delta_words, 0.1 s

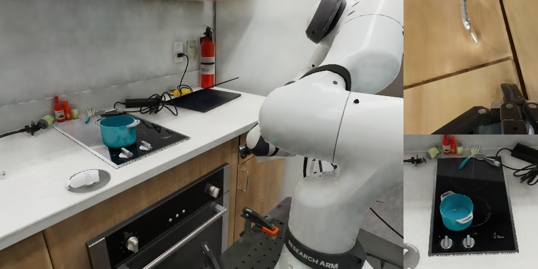R 178 533 1026, -32 79 53, -90 -7 -43, 2. Camera 587, 0 39 92, 100 0 0

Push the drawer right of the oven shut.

R right 11 up 29 near 26 tipnear 6 cw 5 tipright 2 open 38
